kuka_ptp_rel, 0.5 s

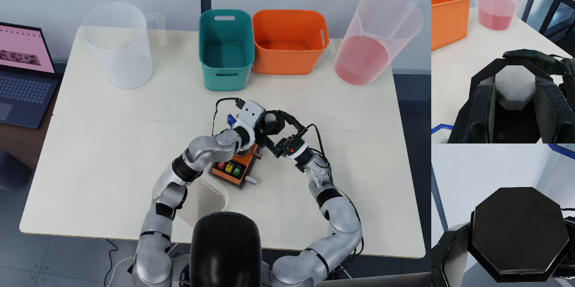R joints -64 -61 79 26 -86 51 -38, 388 -117 232, 59 74 32, -73 66 -18, 71. L joints -83 12 -21 15 -72 58 24, 389 -110 249, 63 -71 -33, -69 -70 20, 27. Camera -16 21 990, 41 1 -91, 5 -100 1

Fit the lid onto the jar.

R: PTP_REL {A1 0.00, A2 0.00, A3 -0.01, A4 0.11, A5 0.06, A6 0.10, A7 0.08}
R: GRIP(82.3)
L: PTP_REL {A1 -0.12, A2 -0.14, A3 -0.13, A4 0.27, A5 0.58, A6 -0.15, A7 -0.38}
L: GRIP(10.4)
